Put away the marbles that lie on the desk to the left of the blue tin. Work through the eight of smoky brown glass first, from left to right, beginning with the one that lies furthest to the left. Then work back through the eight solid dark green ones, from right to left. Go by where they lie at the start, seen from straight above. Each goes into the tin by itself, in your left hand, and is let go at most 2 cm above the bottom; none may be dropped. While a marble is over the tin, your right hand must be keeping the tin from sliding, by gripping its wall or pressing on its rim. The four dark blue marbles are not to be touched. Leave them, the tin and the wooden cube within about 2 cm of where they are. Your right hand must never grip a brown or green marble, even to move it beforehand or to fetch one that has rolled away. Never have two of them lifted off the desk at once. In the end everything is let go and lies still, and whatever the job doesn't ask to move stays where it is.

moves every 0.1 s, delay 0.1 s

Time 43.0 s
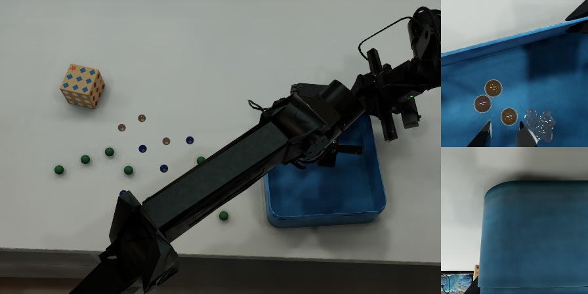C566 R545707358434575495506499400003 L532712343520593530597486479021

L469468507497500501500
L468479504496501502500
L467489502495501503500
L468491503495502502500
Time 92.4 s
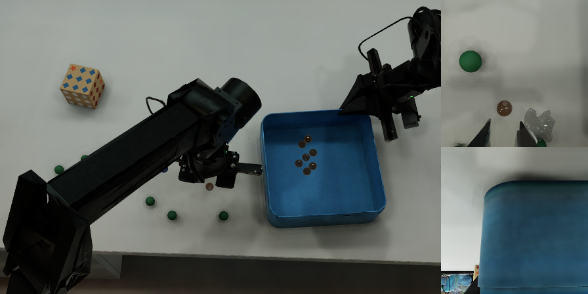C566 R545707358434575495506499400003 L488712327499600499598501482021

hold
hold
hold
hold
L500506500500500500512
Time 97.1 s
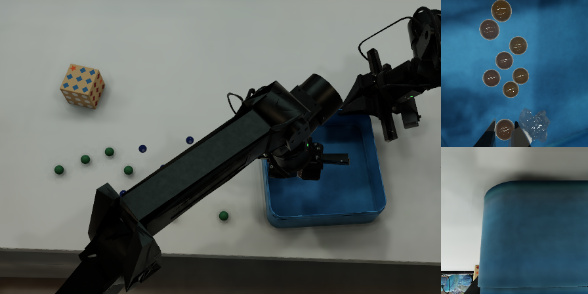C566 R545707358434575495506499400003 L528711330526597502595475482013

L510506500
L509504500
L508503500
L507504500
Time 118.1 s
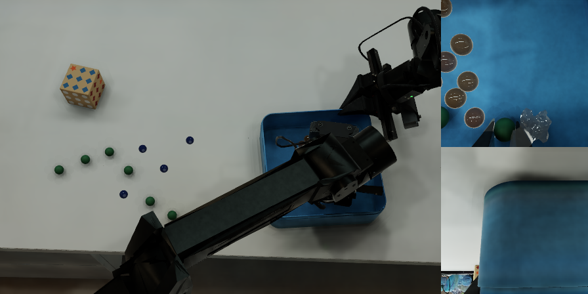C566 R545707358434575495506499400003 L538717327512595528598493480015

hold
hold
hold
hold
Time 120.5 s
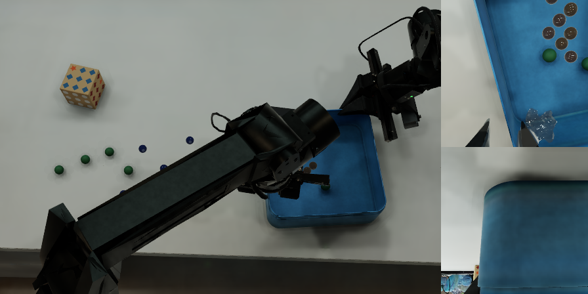C566 R545707358434575495506499400003 L511699322505598518599498483023

L470507493493502500500
L469507493494501500500
L470507493494501500500
L470508493494501501500
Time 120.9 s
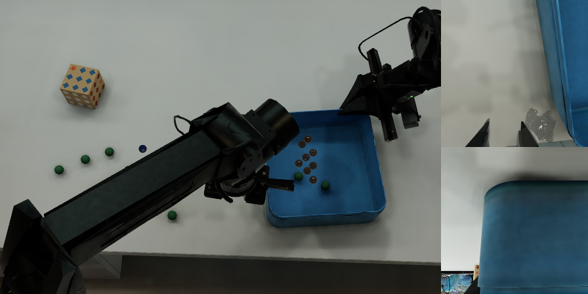C566 R545707358434575495506499400003 L498703320502599510599499483023

L469509493494501501500
L469509493495502501500
L470509493495502500500
L474508494496501500500
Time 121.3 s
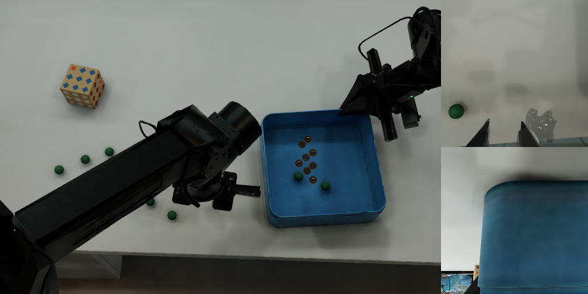C566 R545707358434575495506499400003 L485707317499600503599502483023

L482505495497501499500
L486504496
L488505496
L489505497
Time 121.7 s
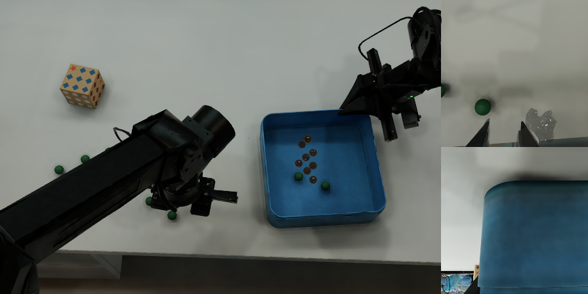C566 R545707358434575495506499400003 L477709315498600501598502483023

L492503498498501499500
L494502498
L494502497
L494503496
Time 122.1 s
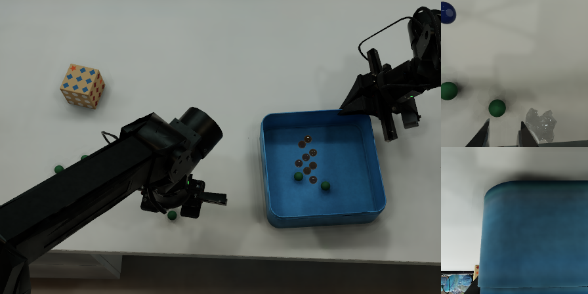C566 R545707358434575495506499400003 L474711315498600500598502483023

L495502497
L495502498
L498501498
L500500498
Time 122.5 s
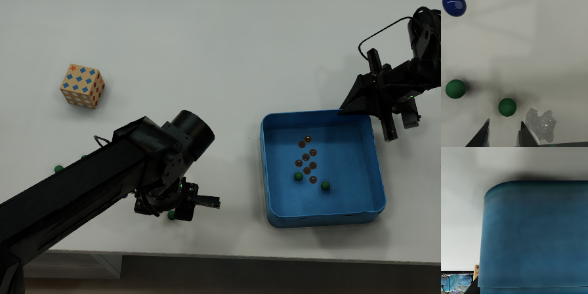C566 R545707358434575495506499400003 L471712314498600500598502482023

L501499499
L501499499
L501499498
L502499498
hold
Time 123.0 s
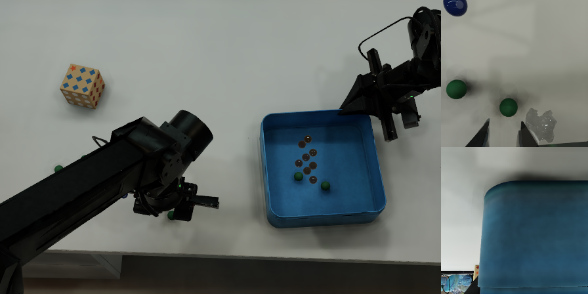C566 R545707358434575495506499400003 L471712314499600499598501482023

hold
hold
hold
L500505500500500500510
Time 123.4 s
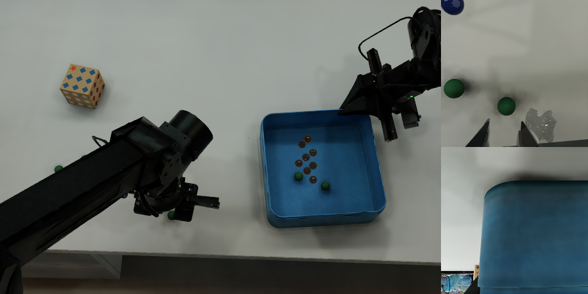C566 R545707358434575495506499400003 L472712314499600499598501482023

L500510500500500500510
L500512501500500500506
L500511501
L500511501
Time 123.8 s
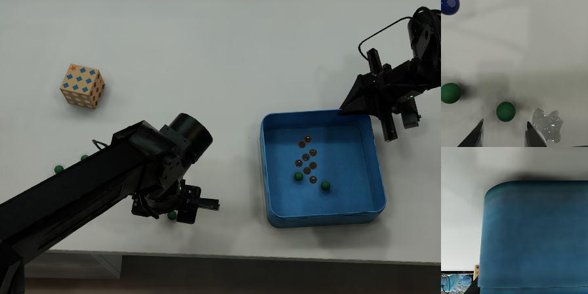C566 R545707358434575495506499400003 L472714314499600499598500482032

L500511501
L500511501
L500509501
L500506500
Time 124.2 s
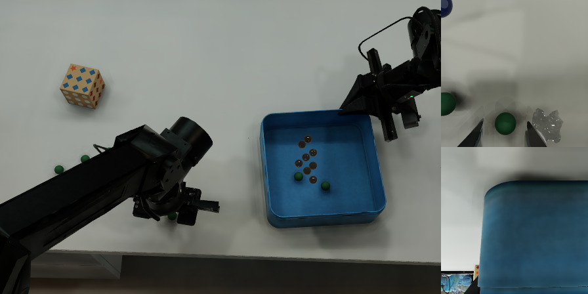C566 R545707358434575495506499400003 L471717314500600499598500482032

L500504500
L500503500
L500503500
L500503500
L500502500
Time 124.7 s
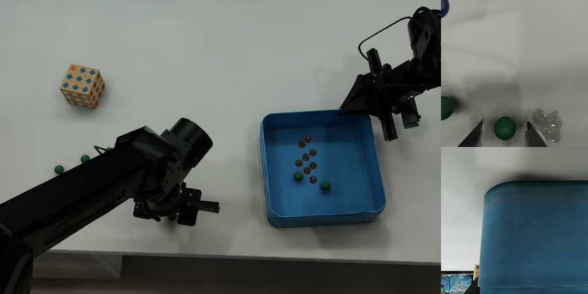C566 R545707358434575495506499400003 L471718314499600499598500482032

hold
hold
hold
L500500500500500500469
L500500500500500500469
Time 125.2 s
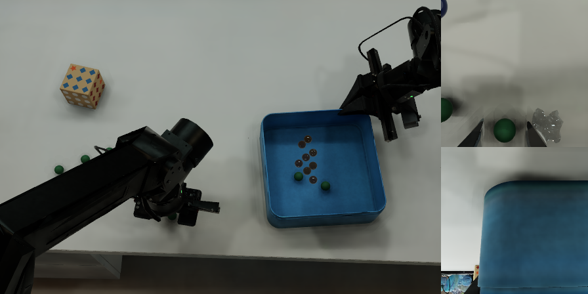C566 R545707358434575495506499400003 L471718314499600499598500482025

L500500500500500500482
L500500500500500500486
L500500500500500500486
L500500500500500500486
L503488501
L506475501
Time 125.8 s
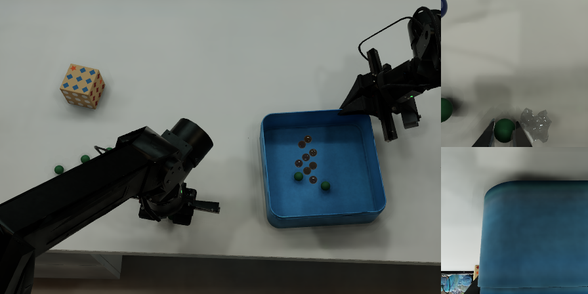C566 R545707358434575495506499400003 L472718314499600499598501482015

L516464503501500500490
L522460503502500499490
L526465504503499499490
L525473503502499500490
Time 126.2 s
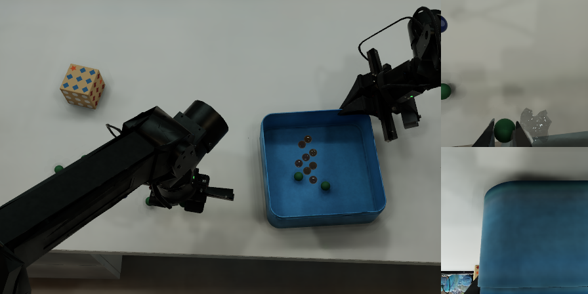C566 R545707358434575495506499400003 L479705317502600502598499481015

L527481504503499500490
L528485505504499500490
L530490507504499500490
L531494508504499500490
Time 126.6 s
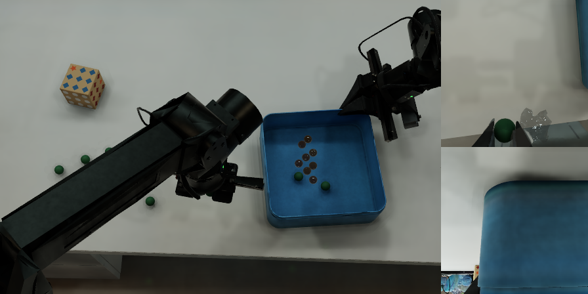C566 R545707358434575495506499400003 L490699319503600506598498481015

L532497508504499500490
L532498507505499500490
L532498507505499499490
L532498508505499499490
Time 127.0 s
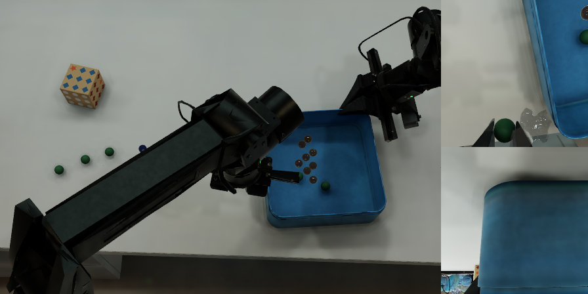C566 R545707358434575495506499400003 L503698321505599510598497480015

L532501509504498499490
L531505508504498500490
L528511506504499500490
L526515506504499500490
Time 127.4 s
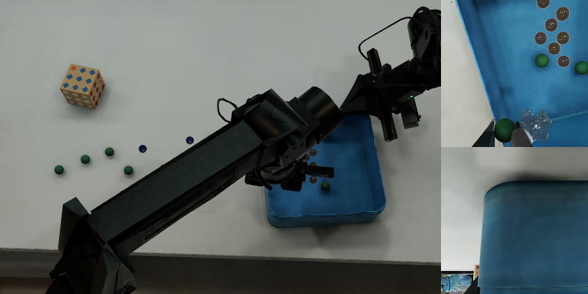C566 R545707358434575495506499400003 L516700325507599515598496481015

L523519507503499500490
L519520506
L512516504
L509512504
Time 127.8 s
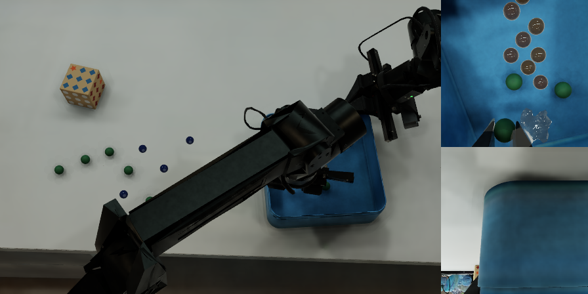C566 R545707358434575495506499400003 L524709326506599516598497481015

L509508504
L508508504
L507507503
L506505503
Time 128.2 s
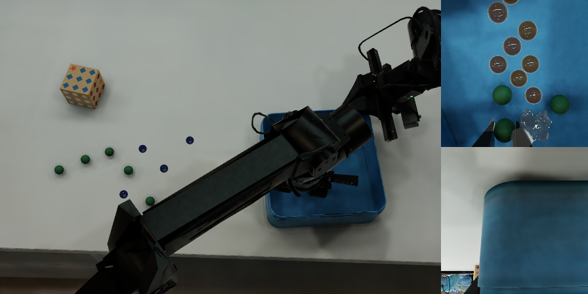C566 R545707358434575495506499400003 L527713327506599516598497481015

L505504503
L505503502
L505504502
L505503502
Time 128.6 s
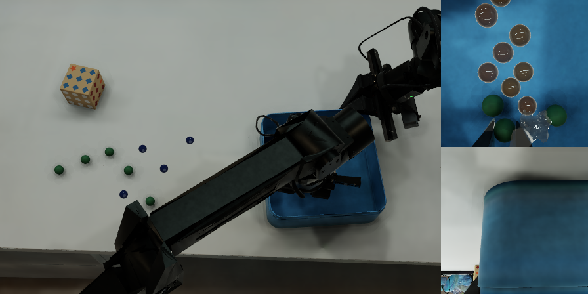C566 R545707358434575495506499400003 L528716327506598516598497481015

L504500502
L501498501
L499497501
L500497501
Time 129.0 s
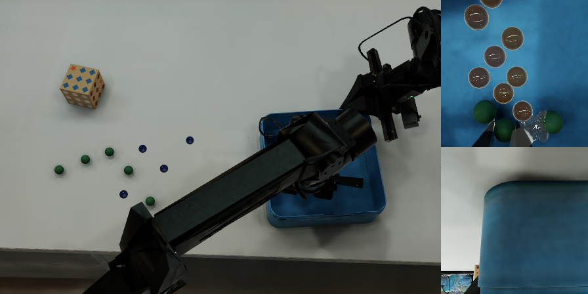C566 R545707358434575495506499400003 L529717327506598516598497481015

L501496502
L500496502
L500498501
hold
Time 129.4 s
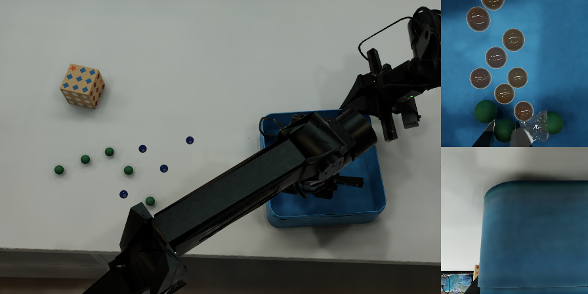C566 R545707358434575495506499400003 L529717328506598517598497481015

L500498500
hold
hold
L501496501
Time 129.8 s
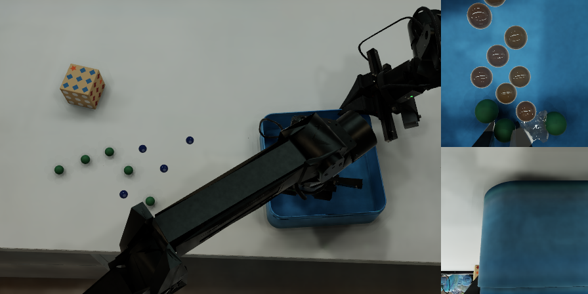C566 R545707358434575495506499400003 L529718327505598517598498481015

L501497501
L501498501
hold
hold
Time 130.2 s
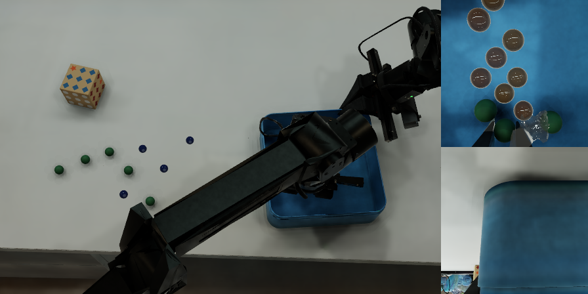C566 R545707358434575495506499400003 L530716328506598518598497481015

L499502499
L499502499
L499502500
hold
hold
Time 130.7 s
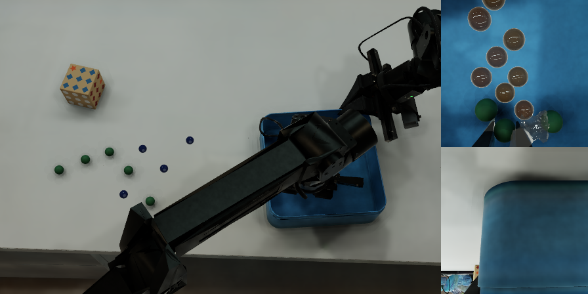C566 R545707358434575495506499400003 L529717328506598518598497481015

hold
L500500500501500499514
L500500500501500499508
L502498501501500499505
L502496501
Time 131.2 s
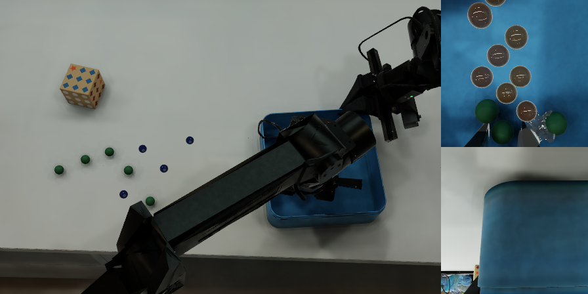C566 R545707358434575495506499400003 L529717328506598518598497481023

hold
L497505498
L499503499
L495488500
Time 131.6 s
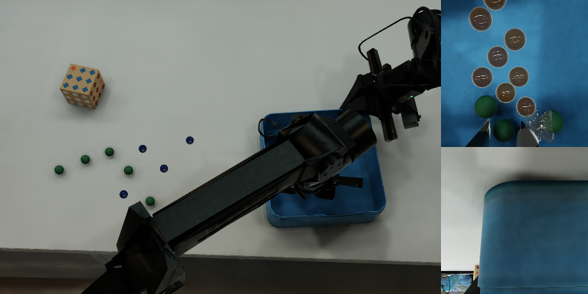C566 R545707358434575495506499400003 L529717328506598518598497481022

L491475500
L479465498
L471461498499500500500
L469466498498500501500
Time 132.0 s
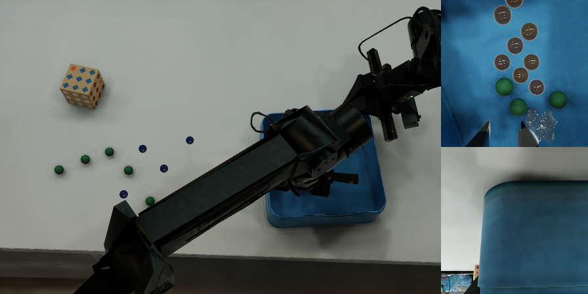C566 R545707358434575495506499400003 L524708327506598518598497482022

L469473498496501501500
L466484496495501502500
L466489494495501501500
L467496495496501500500
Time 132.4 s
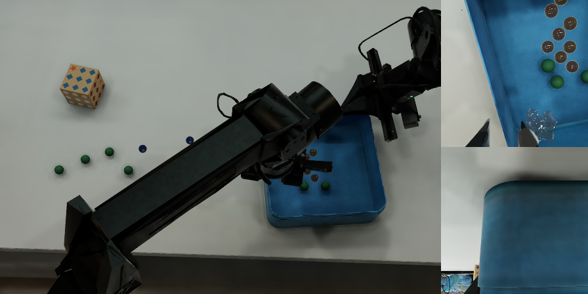C566 R545707358434575495506499400003 L512699326504599515598499483022

L468501496496501500500
L468506497496501500500
L468509497496501500500
L469509497496501500500
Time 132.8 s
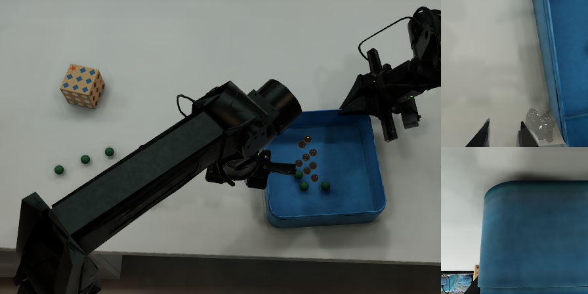C566 R545707358434575495506499400003 L498700324501600510599500483022

L469509497496502499500
L469509497496502499500
L469509497496501500500
L469510497497501500500
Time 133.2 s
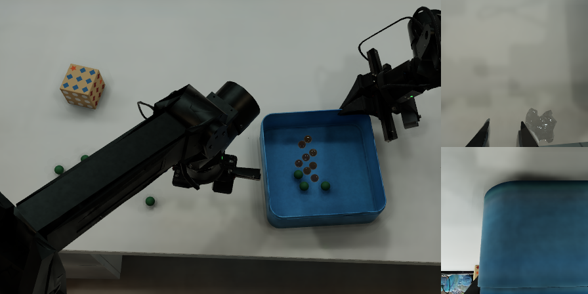C566 R545707358434575495506499400003 L486704323500600505599501483022

L469510496497501500500
L470510496497501499500
L473509497497501499500
L481507498498502499500
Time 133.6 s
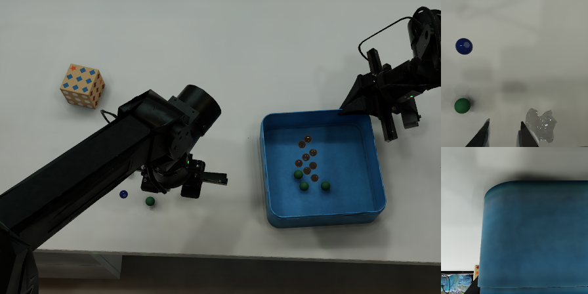C566 R545707358434575495506499400003 L473707322499600501599502483022

L486506498
L488506497
L489505498498501499500
L491504499
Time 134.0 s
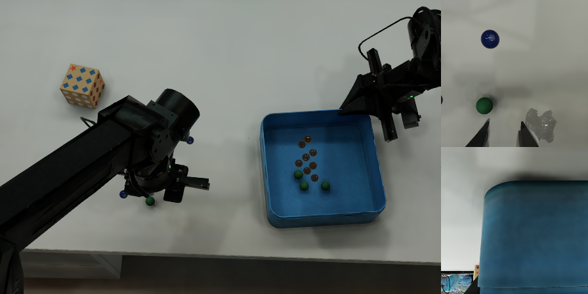C566 R545707358434575495506499400003 L467710321498600500598502482022

L492504498
L493504497
L494503498
L494503498
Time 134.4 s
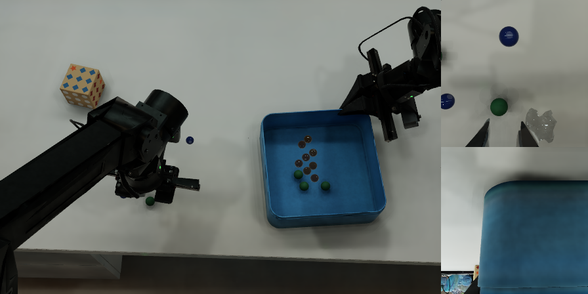C566 R545707358434575495506499400003 L463711321498600499598502482022

L495503498
L498502499
hold
hold
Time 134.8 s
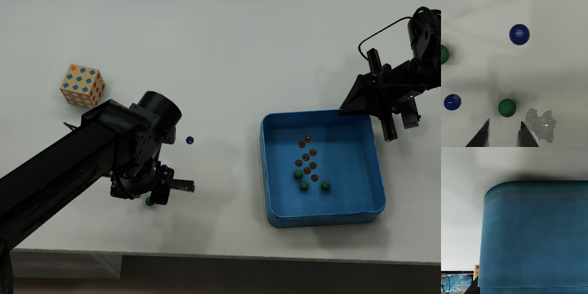C566 R545707358434575495506499400003 L462712321498600500598502482022

hold
L501500498
hold
hold
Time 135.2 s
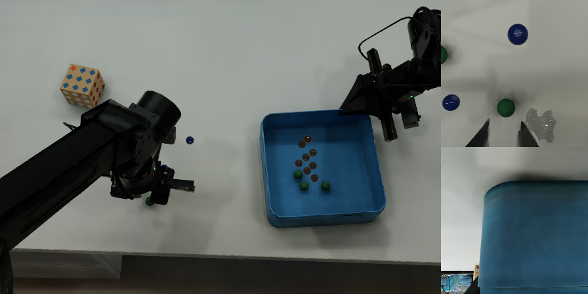C566 R545707358434575495506499400003 L462712321499600499598501482022

hold
hold
L499506500500500500510
L499510500500500500510
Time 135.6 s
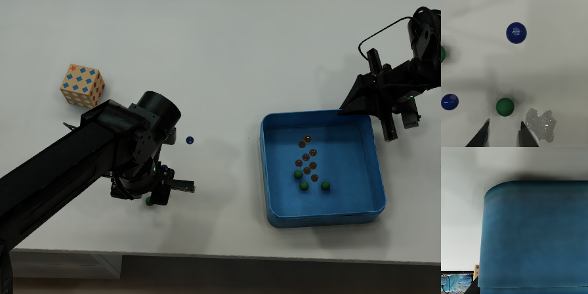C566 R545707358434575495506499400003 L462712321499600499598500481024

L500511500500500500506
L500510501
L500511500
L500511500
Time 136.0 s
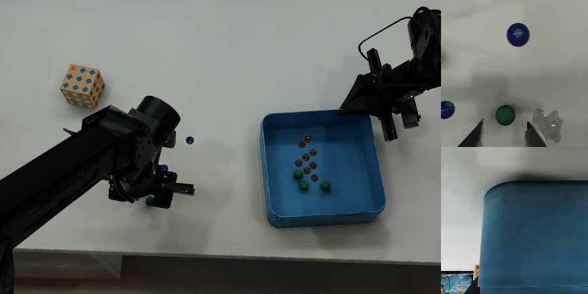C566 R545707358434575495506499400003 L462715320500600499598500482032

L500510501
L500509501
L500506500
L500504500
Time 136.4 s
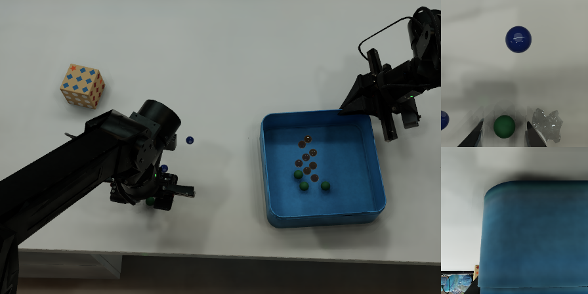C566 R545707358434575495506499400003 L462718321500600499598500482032

L500502500
L500502500
L500502500
L500502500
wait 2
